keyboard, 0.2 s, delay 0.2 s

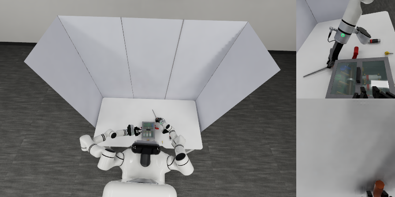R 127 1485 578, -30 75 60, -94 -11 -33, 21. L -61 1338 388, 70 66 27, 16 23 -96, 18. Camera 1504, 1 87 50, 100 -1 0

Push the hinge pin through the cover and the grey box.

R> x20 L> x1
